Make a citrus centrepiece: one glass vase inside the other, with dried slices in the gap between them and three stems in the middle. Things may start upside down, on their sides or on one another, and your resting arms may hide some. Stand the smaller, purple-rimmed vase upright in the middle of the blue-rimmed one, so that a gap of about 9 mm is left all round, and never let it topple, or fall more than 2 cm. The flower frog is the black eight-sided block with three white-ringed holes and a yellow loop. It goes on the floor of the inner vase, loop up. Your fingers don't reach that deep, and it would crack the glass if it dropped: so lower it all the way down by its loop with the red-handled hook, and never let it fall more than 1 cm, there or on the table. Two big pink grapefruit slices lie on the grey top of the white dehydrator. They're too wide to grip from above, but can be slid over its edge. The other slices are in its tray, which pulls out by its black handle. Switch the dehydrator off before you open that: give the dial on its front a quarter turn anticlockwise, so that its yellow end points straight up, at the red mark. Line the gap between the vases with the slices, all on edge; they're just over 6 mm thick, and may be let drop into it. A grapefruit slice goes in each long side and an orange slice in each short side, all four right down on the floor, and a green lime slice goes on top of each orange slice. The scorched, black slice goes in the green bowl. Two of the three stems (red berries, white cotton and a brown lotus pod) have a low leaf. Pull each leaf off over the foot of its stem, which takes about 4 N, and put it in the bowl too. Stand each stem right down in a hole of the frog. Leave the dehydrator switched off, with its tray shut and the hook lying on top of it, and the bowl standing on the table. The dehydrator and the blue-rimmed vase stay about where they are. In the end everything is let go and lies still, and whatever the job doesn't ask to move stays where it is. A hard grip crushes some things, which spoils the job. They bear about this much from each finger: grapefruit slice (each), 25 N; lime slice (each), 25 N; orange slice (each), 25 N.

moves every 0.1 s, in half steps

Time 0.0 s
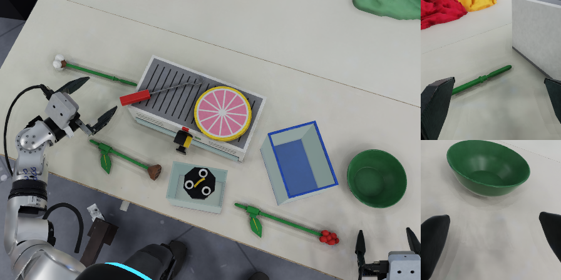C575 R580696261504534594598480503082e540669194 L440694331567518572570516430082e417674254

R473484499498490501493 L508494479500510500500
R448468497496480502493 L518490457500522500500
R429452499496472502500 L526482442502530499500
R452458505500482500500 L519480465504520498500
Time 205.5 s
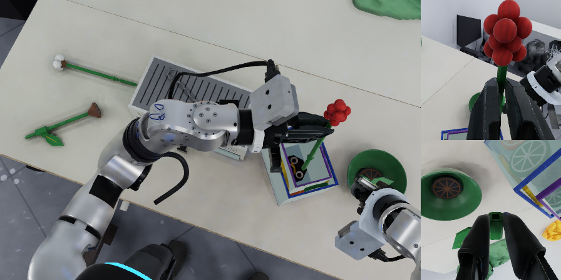C575 R562671278496590544416473546013e553625218 L540628290599511505507484402007e463648283

R548536533517528503490 L532500483533490505494
R545546530515528504490 L529500487533490505494
R541552527515528504490 L528502485533490505494
R532534521512520501490 L519500493525492502494
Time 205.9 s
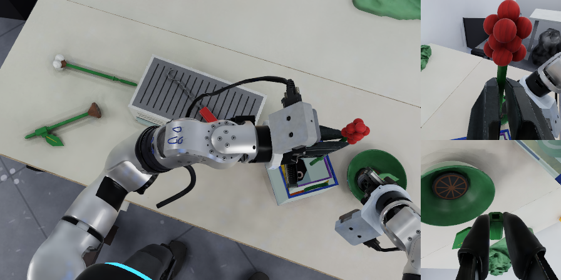C575 R568680283499586551425466556013e554630219 L545630286599513510510501401007e466647282

R526530514509518500490 L509496500515494500494
R521528512507516501490 L502492505508494498494
R518530511507516501490 L500490504505496498494
R518522510507512501490 L501490506
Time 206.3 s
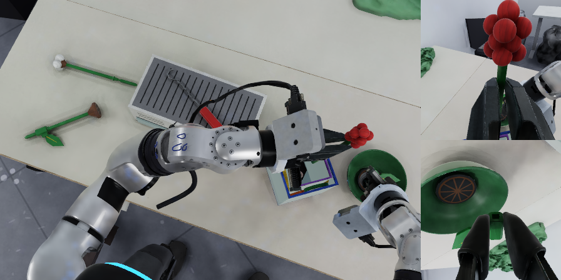C575 R572686284504584554430464561013e554634221 L546630286598513512511504401007e467646282

R512518508505510502490 L500492504
R511514506504510500490 L500494504
R511514504503510501490 L500496504
R509512505503508501490
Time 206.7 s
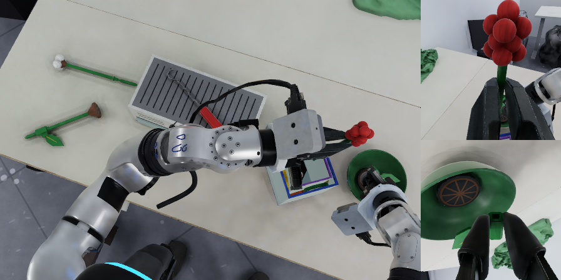C575 R573689286506583555433462564013e554636221 L546629287598512513512506401007e467646282

R507514506503506503490
R510512502504508500490
R509506500503506501490
R504500500
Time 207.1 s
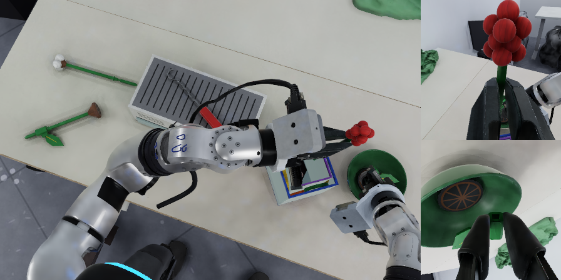C575 R574691286507582556435461565013e554637222 L546629287598512513512506401007e467646282

R503496501
R502496499
hold
hold
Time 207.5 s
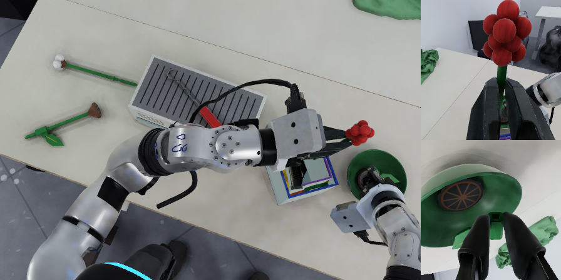C575 R574691286507582556435461565013e554637222 L546629287598512513513506401007e467646282

hold
hold
hold
hold
R500514500 L504522494
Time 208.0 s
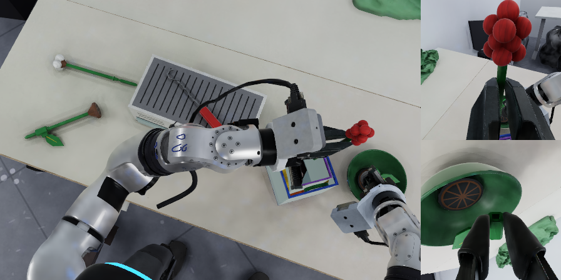C575 R574691286507582556435461565013e554637222 L546629287598512513513506401007e467647281

R498530501 L507546490501500502494
R498538501 L508572488
R502536499 L507580490
R504532498 L503582492
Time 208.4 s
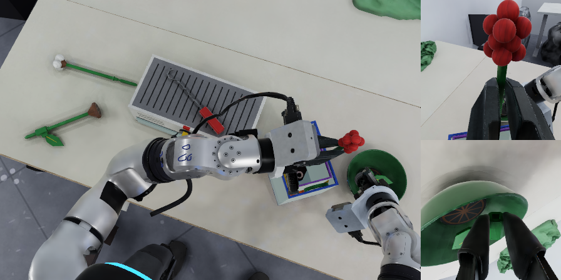C575 R573696286506582557436459565013e554640223 L547641287598513514514505401007e465654280

R504524498 L501580493
R504518498 L503580492
R504512498 L503576492
R502510499 L503550492
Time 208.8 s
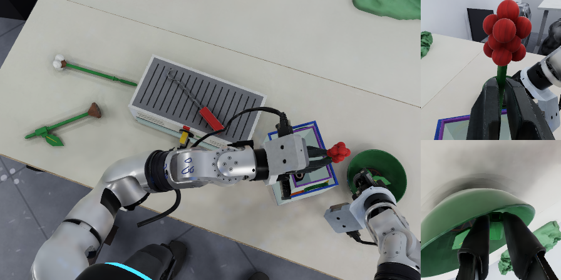C575 R573698286506582557436459565013e553641223 L547654287598512514513506401007e461662278

R502508499 L502530495
R501508497 L501516493
R501506497498500496514 L501514493
R501506497498500496514 L501510493
